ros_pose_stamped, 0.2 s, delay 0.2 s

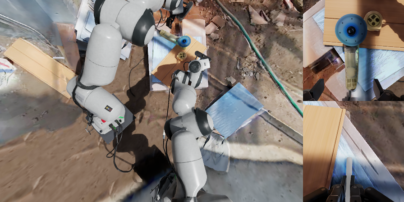R 711 162 119, 55 10 -83, 20 -98 2, 11. L 714 467 324, 11 -5 -99, -98 -16 -10, 90. Camera 63 17 1199, 17 17 -97, 72 -69 0
right_pose: {position: {x: 0.7110, y: 0.1620, z: 0.1188}, orientation: {x: -0.952, y: -0.100, z: -0.290, w: 0.021}}
right_gripper: {position: 0.0112}
left_pose: {position: {x: 0.7139, y: 0.4673, z: 0.3239}, orientation: {x: -0.760, y: 0.647, z: -0.056, w: 0.016}}
left_gripper: {position: 0.0896}

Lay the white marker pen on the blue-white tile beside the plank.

right_pose: {position: {x: 0.7096, y: 0.1603, z: 0.1204}, orientation: {x: -0.952, y: -0.099, z: -0.288, w: 0.023}}
right_gripper: {position: 0.0030}
left_pose: {position: {x: 0.7142, y: 0.4674, z: 0.3239}, orientation: {x: -0.760, y: 0.647, z: -0.056, w: 0.017}}
left_gripper: {position: 0.0893}
